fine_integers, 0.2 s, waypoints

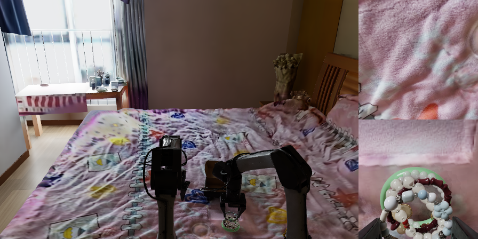R 261 -50 88, 2 1 -100, -14 -99 -1, 56. L 290 201 175, 0 0 -100, -40 -92 0, 92. Camera -704 233 897, 93 -6 -36, -6 -100 0
26117,-4974,8825,-31261,2211,-273,5642,29034,20094,17468,-30740,6339,84,9189

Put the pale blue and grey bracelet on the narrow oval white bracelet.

25912,-4898,8140,-31391,2103,-48,5184,29018,20096,17449,-30725,6325,76,9252
